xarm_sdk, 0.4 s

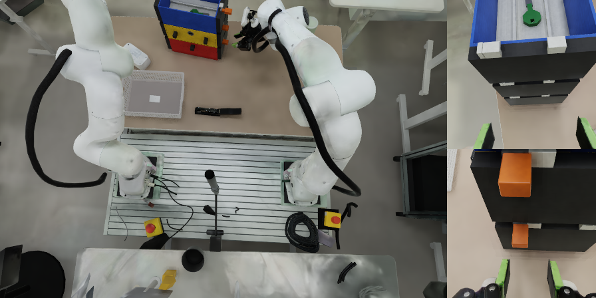R 569 -50 118, 13 76 -64, 98 -17 0, 40. L 676 338 279, -11 -66 -74, -99 17 0, 82. Camera -173 -29 1164, 22 1 -98, 4 -100 0
right.set_servo_cartesian([569.2, -49.9, 118.0, 180.0, -50.1, 80.0])
right.set_gripper_position(418)
left.set_servo_cartesian([675.7, 337.9, 278.5, -179.8, -42.2, -99.9])
left.set_gripper_position(850)

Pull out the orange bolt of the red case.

right.set_servo_cartesian([567.5, -33.0, 115.3, 180.0, -50.1, 80.1])
right.set_gripper_position(415)
left.set_servo_cartesian([675.3, 337.5, 278.7, -179.8, -42.3, -99.9])
